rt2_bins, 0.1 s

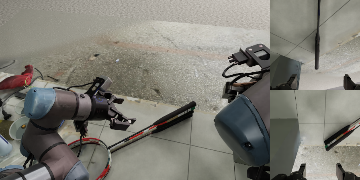R 376 -265 435, 49 -1 -87, 1 100 -1, 60. L 387 45 264, 51 -59 -62, 76 65 0, 87. Camera 13 -71 835, 63 15 -76, 24 -97 0

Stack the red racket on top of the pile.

1 128 128 128 128 128 128 80 128 128 128 128 128 128 0
